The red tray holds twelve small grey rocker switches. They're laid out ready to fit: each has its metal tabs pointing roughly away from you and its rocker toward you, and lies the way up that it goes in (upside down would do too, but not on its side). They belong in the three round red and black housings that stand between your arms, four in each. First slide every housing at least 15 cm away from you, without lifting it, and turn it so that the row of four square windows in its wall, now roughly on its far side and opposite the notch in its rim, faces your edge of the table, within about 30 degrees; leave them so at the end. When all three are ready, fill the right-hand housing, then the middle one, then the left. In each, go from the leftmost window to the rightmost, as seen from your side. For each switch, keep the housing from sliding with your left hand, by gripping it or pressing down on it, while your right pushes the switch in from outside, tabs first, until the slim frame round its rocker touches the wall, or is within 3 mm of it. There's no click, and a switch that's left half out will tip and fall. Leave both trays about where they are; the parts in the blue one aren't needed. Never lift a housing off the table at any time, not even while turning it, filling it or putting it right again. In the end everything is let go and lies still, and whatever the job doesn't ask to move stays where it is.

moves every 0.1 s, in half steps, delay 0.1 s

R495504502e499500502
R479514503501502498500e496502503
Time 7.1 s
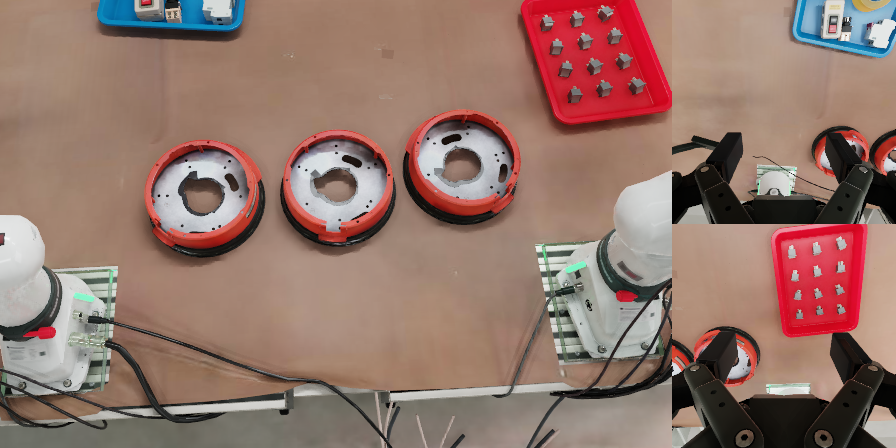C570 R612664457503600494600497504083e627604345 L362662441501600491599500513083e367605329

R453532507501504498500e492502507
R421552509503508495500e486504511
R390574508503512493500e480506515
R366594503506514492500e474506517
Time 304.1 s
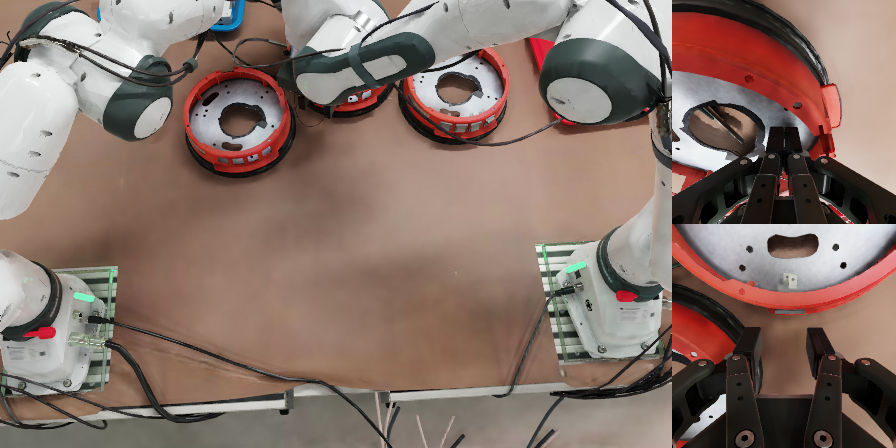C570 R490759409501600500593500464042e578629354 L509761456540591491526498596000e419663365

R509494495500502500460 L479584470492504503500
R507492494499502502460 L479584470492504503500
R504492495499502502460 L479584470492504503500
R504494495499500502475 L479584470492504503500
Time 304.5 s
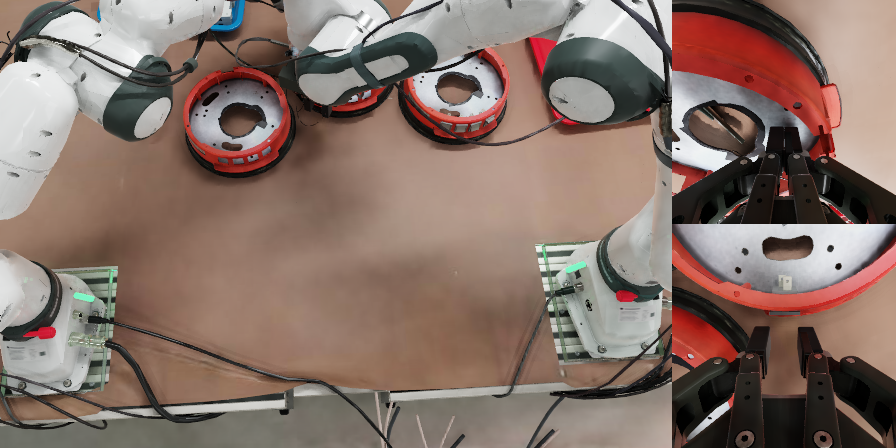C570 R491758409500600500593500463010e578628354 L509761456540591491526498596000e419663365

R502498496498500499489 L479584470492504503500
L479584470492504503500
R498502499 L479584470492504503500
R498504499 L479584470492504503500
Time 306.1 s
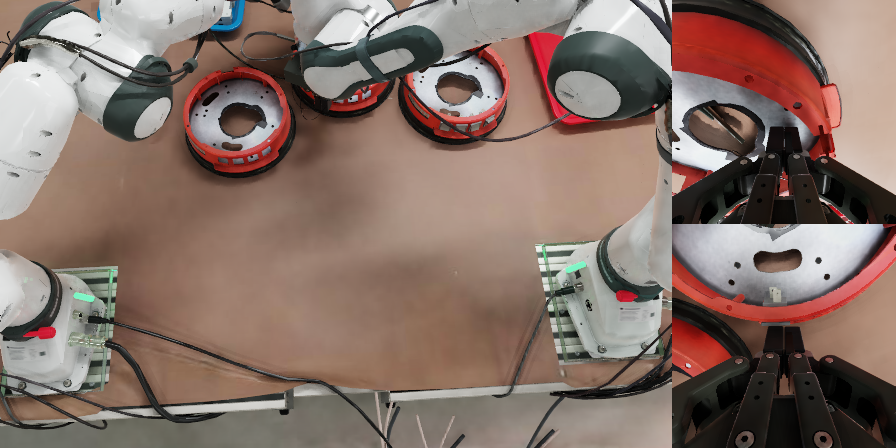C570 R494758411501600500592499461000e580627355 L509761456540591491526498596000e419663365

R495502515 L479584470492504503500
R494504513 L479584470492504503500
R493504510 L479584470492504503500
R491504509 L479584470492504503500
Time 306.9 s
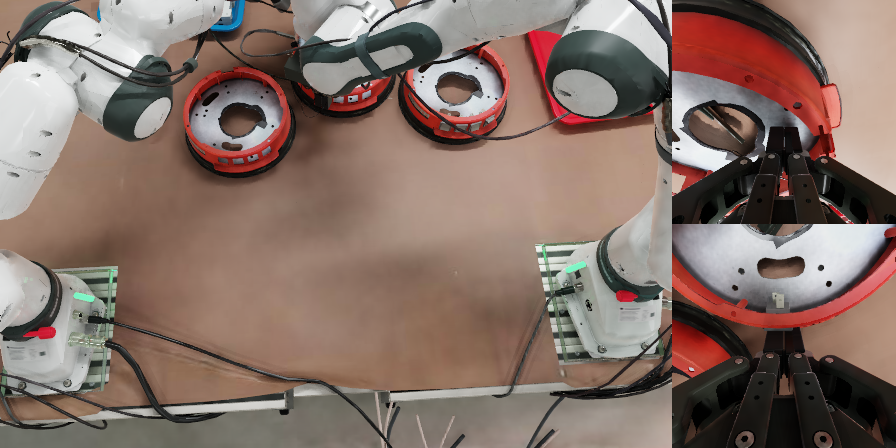C570 R493757412501600500593499463000e579628356 L509761456540591491526498596000e419663365

R497502505 L479584470492504503500
R500502504 L479584470492504503500
R501502503 L479584470492504503500
R501502503 L479584470492504503500
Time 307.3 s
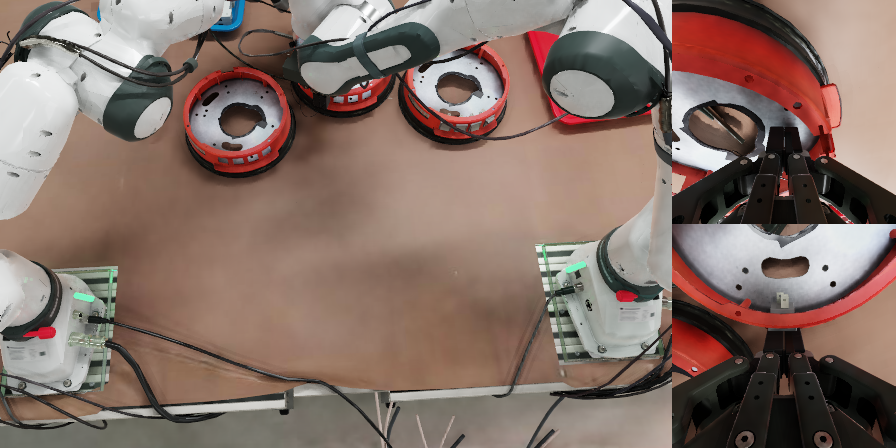C570 R493758412501600500593499463000e579628356 L509761456540591491526498596000e419663365

R503502504 L479584470492504503500
R501502503 L479584470492504503500
L479584470492504503500
L479584470492504503500
L479584470492504503500
L479584470492504503500
R497500492 L479584470492504503500
R493498481 L479584470492504503500
R490480473 L479584470492504503500
R487462463 L479584470492504503500
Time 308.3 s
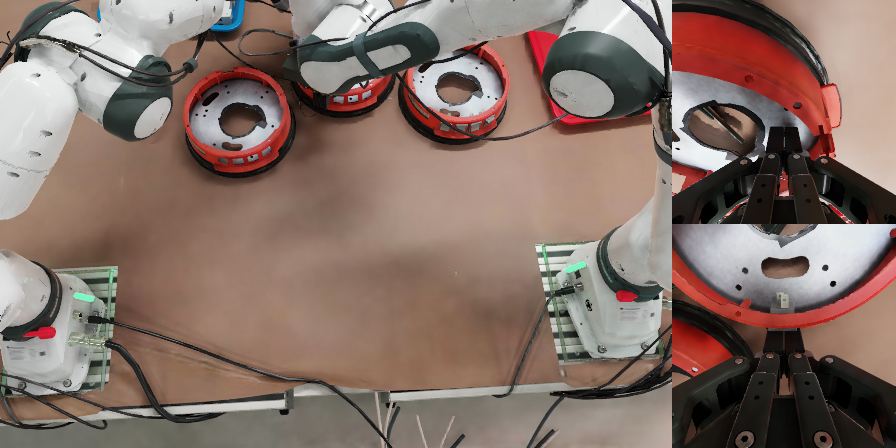C570 R493758412501600499593499463000e579628355 L509761456540591491526498596000e419663365

R500440458502500501514 L479584470492504503500
R515418454500502500508 L479584470492504503500
R550396450500502500527 L479584470492504503500
R584382449498504499515 L479584470492504503500
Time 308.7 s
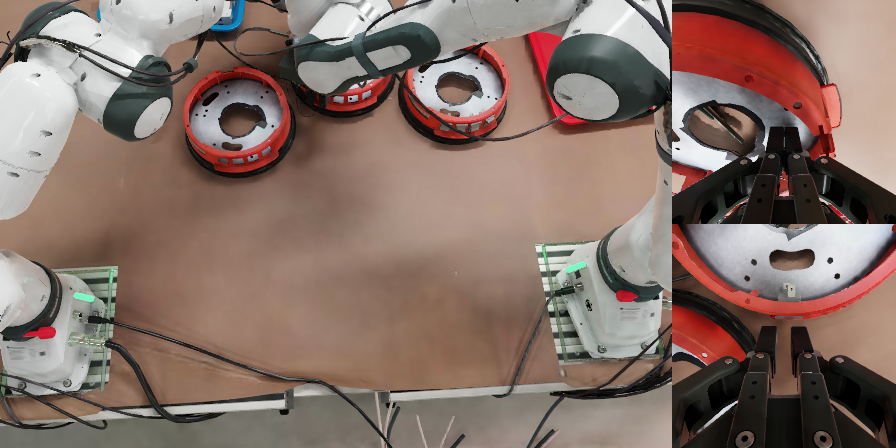C570 R491752411500600500593500464010e581625353 L509761456540591491526498596000e419663365

R596388446498504499529 L479584470492504503500
R597400444498502499516 L479584470492504503500
R573430448498500499510 L479584470492504503500
R549458452 L479584470492504503500
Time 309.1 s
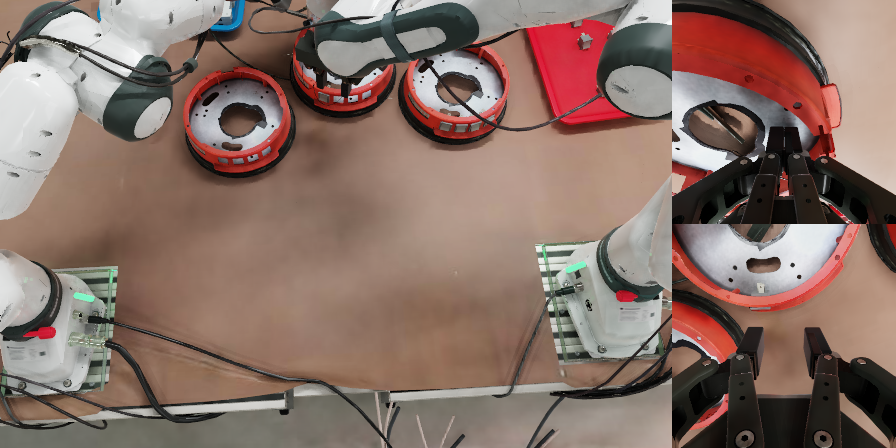C570 R501738409499600500592501462038e590617349 L509761456540591491526498596000e419663365

R532478460 L479584470492504503500
R521490465 L479584470492504503500
R514490469 L479584470492504503500
R514488471 L479584470492504503500
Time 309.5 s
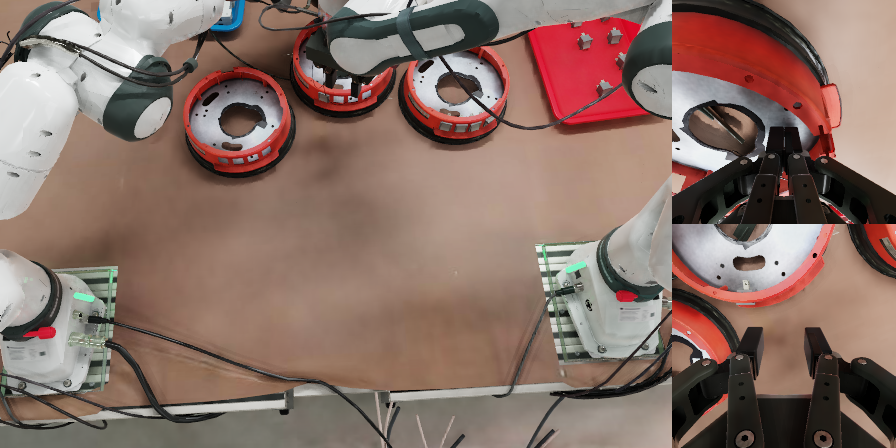C570 R504737407500600500592500462038e593614347 L509761456540591491526498596000e419663365

R510486474 L479584470492504503500
R508484477 L479584470492504503500
R507488486 L479584470492504503500
R507494494 L479584470492504503500
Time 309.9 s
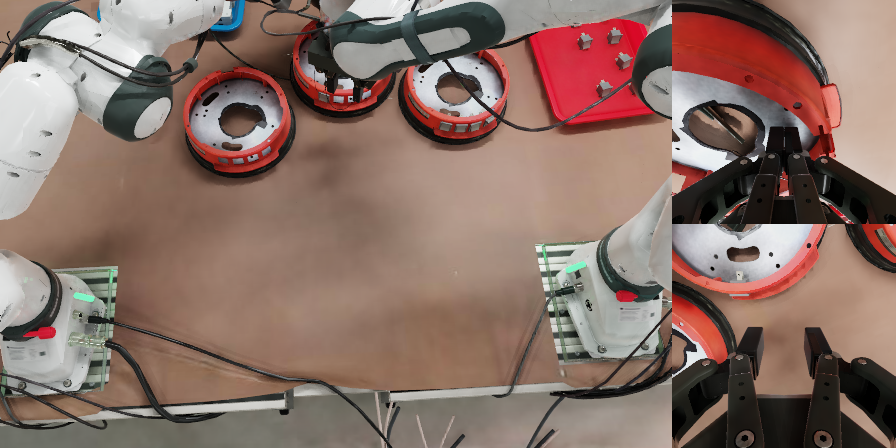C570 R505736404500600499593500463038e595613346 L509761456540591491526498596000e419663365

R504500502 L479584470492504503500
R502504505 L479584470492504503500
R498506508 L479584470492504503500
R498504508 L479584470492504503500
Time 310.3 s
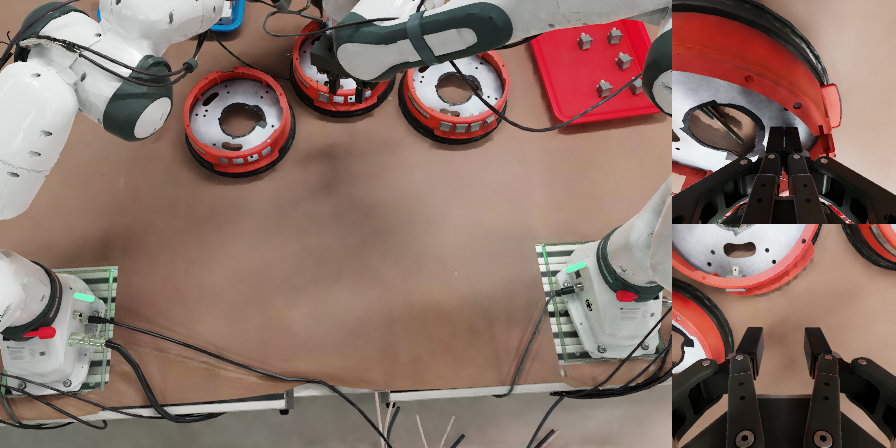C570 R506735403500600499593500463038e596612345 L509761456540591491526498596000e419663365

R498504508 L479584470492504503500
R497504507 L479584470492504503500
R497504507 L479584470492504503500
R497504507 L479584470492504503500
R496504505 L479584470492504503500
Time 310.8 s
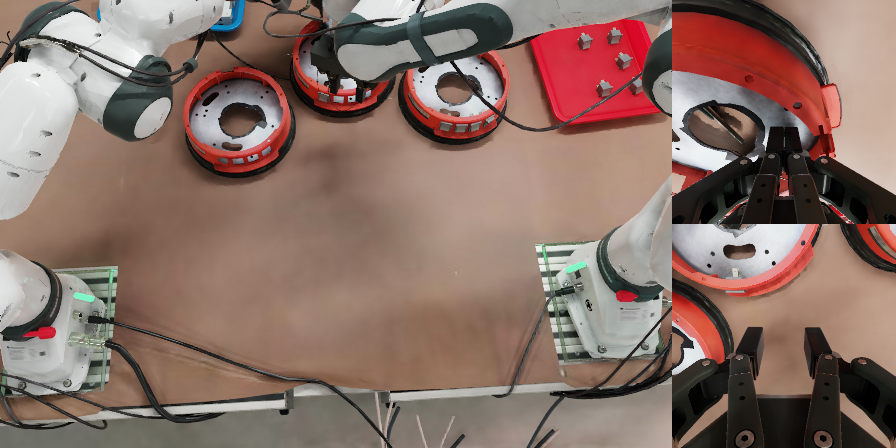C570 R506735403500600500593500463038e596612345 L509761456540591491526498596000e419663365

R496504505 L479584470492504503500
R496504505 L479584470492504503500
R496502505 L479584470492504503500
R496500505 L479584470492504503500
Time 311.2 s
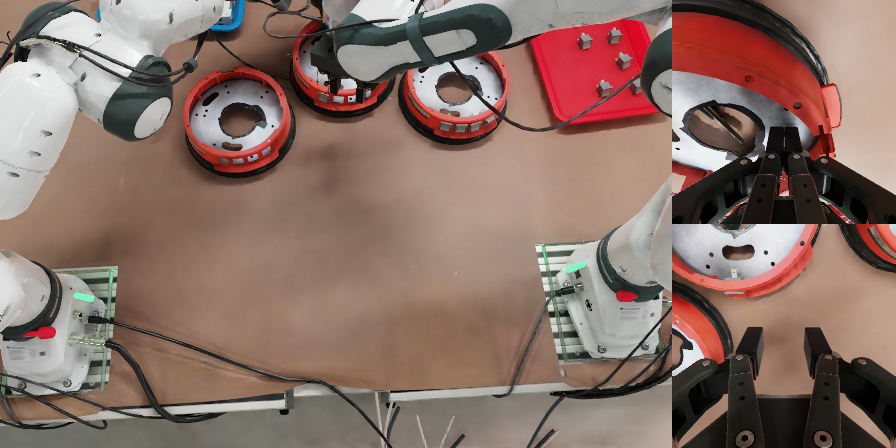C570 R506736404500600500593500463038e596612345 L509761456540591491526498596000e419663365

R496500503 L479584470492504503500
L479584470492504503500
L479584470492504503500
L479584470492504503500
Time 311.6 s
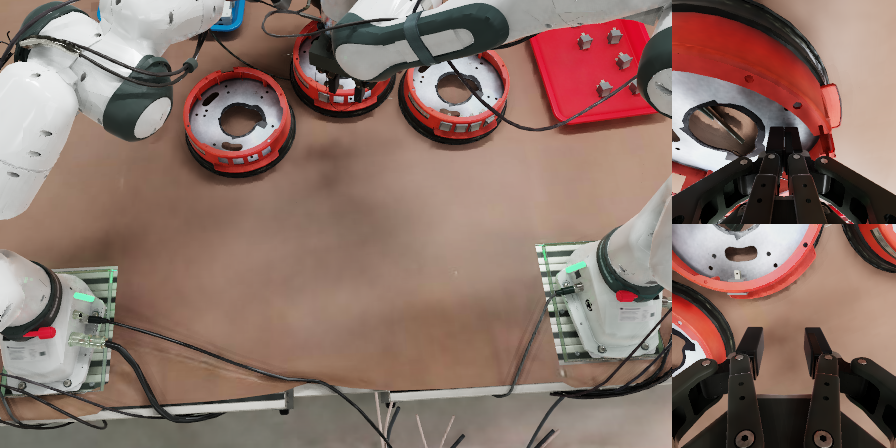C570 R505736404500600500593500463038e595612346 L509761456540591491526498596000e419663365

L479584470492504503500
R505500503e502500501 L479584470492504503500
R517502515500498500500e505498503 L479584470492504503500
R537504533501494498500e511496505 L479584470492504503500
R561508553501490498500e518494509 L479584470492504503500
R589512568502484496500e525492512 L479584470492504503500
R615518580500482496500e533490513 L479584470492504503500
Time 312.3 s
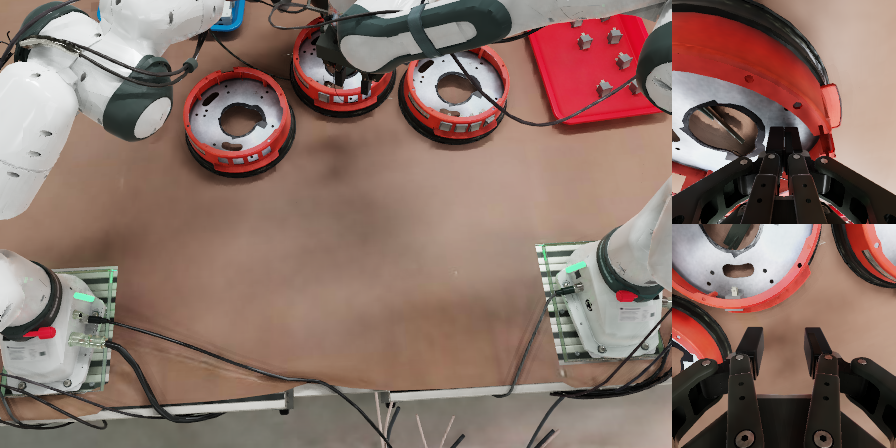C570 R511736412502600501594499465038e596613347 L509761456540591491526498596000e419663365

R639520585500478496500e541486512 L479584470492504503500
R659520586499476497500e549482510 L479584470492504503500
R678518581498472499500e557480505 L479584470492504503500
R692514575498472499500e566476500 L479584470492504503500
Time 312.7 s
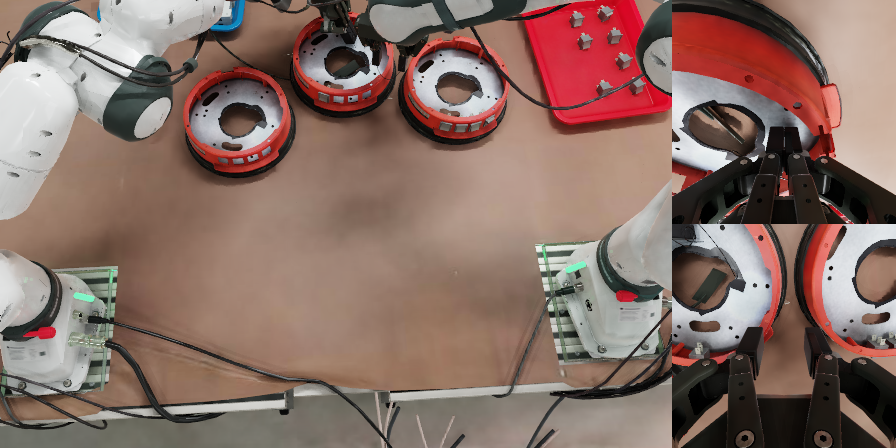C570 R534741428507600500596494474038e601612351 L509761456540591491526498596000e419663365

R705512563497470501500e572472496 L479584470492504503500
R711512548497468501500e578472490 L479584470492504503500
R717512531496468503500e578470484 L479584470492504503500
R720514515496468505500e578472479 L479584470492504503500
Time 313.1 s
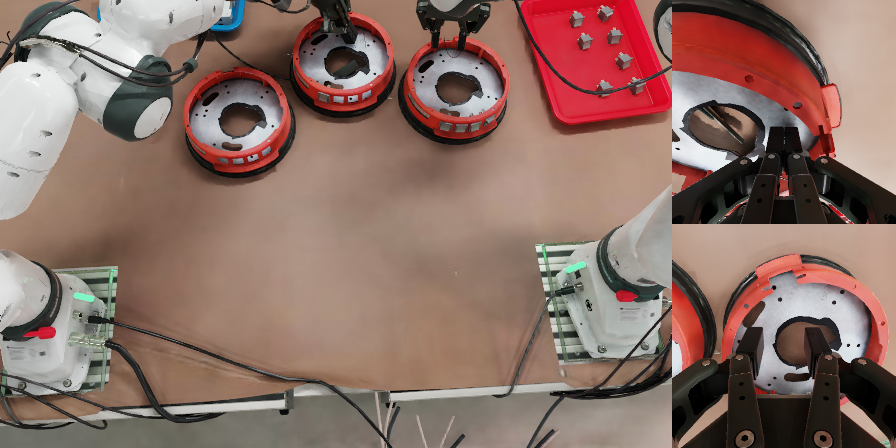C570 R567745441510599497599490487038e608611354 L509761456540591491526498596000e419663365

R717514498495468506500e578472475 L479584470492504503500
R711514480495466506500e576472469 L479584470492504503500
R700514464494466508500e573474466 L479584470492504503500
R687512451494468508500e571474461 L479584470492504503500
